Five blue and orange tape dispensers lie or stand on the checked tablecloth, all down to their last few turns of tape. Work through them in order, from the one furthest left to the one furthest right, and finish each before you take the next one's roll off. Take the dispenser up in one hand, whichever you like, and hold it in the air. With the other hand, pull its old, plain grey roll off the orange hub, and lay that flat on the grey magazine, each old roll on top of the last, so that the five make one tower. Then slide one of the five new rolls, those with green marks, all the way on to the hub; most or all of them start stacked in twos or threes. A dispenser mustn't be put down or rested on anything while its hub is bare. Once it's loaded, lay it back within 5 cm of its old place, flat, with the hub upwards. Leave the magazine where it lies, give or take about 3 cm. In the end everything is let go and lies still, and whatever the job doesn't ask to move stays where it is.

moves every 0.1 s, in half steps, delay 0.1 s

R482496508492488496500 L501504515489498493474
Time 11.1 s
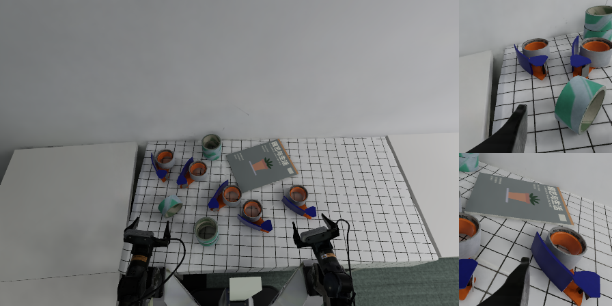C558 R569725319488535593593471523098 L431726317502533594598516492099

R465490516484474495500 L499506530477494487474
R435478534475458489500 L497506556463486477487
R415466547471450489500 L496500577455478466500
R387462565470446485500 L496506601449470460500
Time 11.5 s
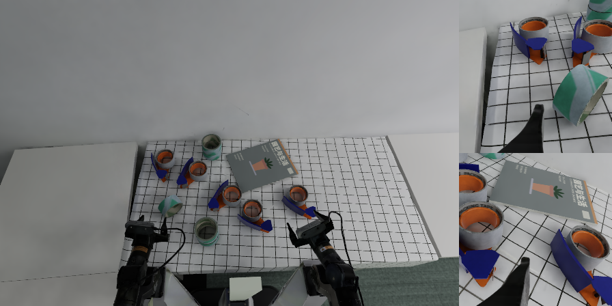C558 R562725321474548584586472543098 L431730322501550586599509494073

R367464574465444484500 L494514614446464459500
R349466584466446488500 L495524624445458461500
R338472590467446490500 L496534628444456466500
R325480588469446496500 L497542623448454477500
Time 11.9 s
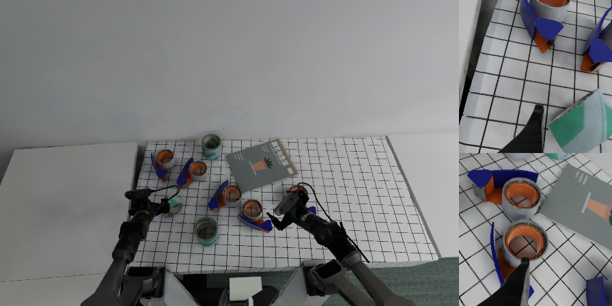C558 R539719333455566560564477573098 L430732340500575566598487515073

R316484587469446502500 L497548619451452487500
R315488585475446508500 L496548609465450501500
R317488584480446515500 L495548599472452511500
R326492579485446520500 L496544577482460516500
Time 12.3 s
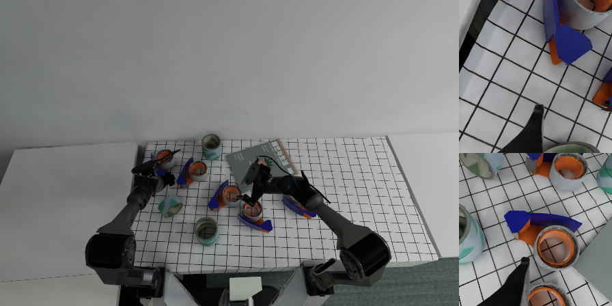C558 R509717349441574533540491591098 L430740360491590543589488544073

R333494575491448524500 L497536560489466518500
R353494564496452525500 L498522532494478513500
R367494555498456526500 L498508513498488507500
R396494541501466523500
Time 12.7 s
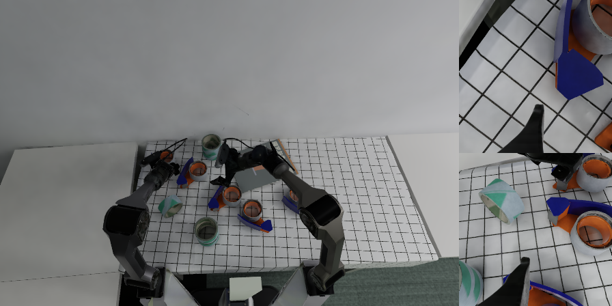C558 R485718362428568514517499598098 L429746370477591534581498558073

R418494527502472518500
R453494511502482512500
R479494501500490506500
R492494496499494504500
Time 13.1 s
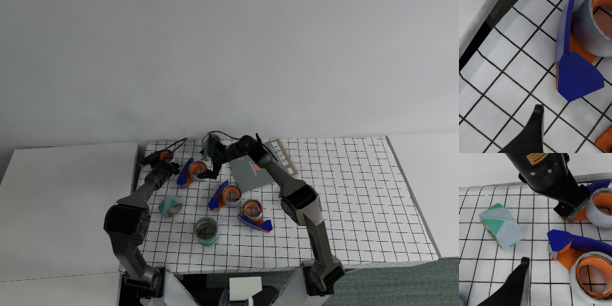C558 R470718369420560502502499600098 L429746370476591534580499560073

R496492495
R496492495
R496494495
R499496496
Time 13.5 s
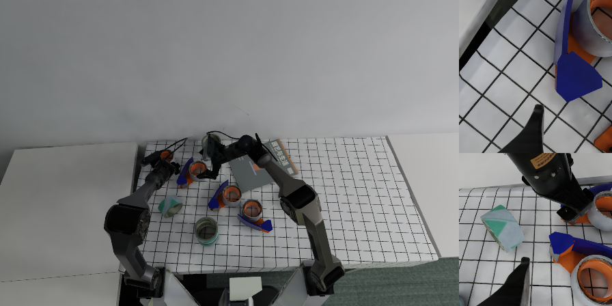C558 R470718368420560501500499600098 L429746370476591534580499560073

hold
hold
hold
hold
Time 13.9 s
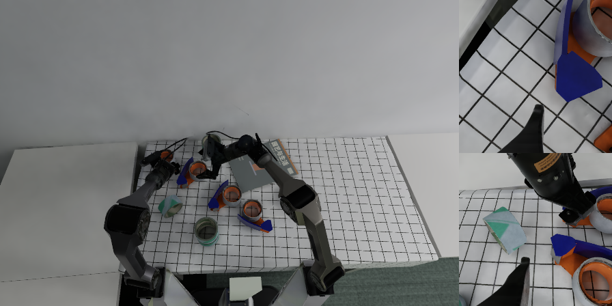C558 R469717368419559500499499600098 L429746370476591534580499560073

L492512507
L486526515501500502500
L478544524
L475556532
L475554532
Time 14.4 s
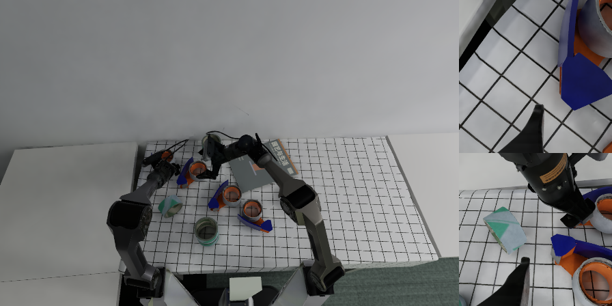C558 R469717368419559500499499600098 L428752372474591532581502559073

L480548530
L486532522
L491518516
L493506511
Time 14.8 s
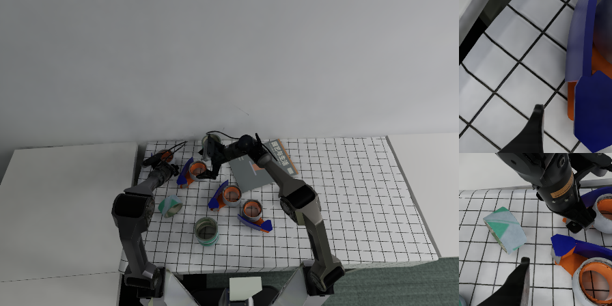C558 R469717368419559500499499600098 L425760375474591532581502559073

L494502508
L496500506504500499460
L496500506504500499460
L495500504502500499460
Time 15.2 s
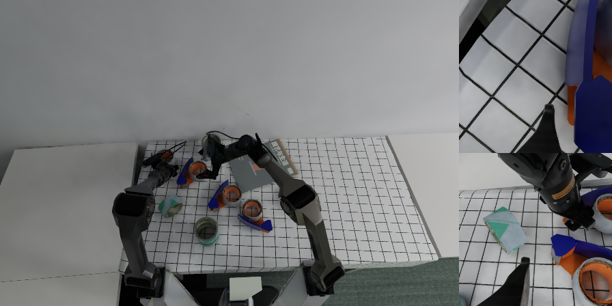C558 R469717368419559500499499600098 L425760376474591533581502559051

L496500501502498499460
L496500501502500499460
L496500501502500499460
R500500500 L498488501
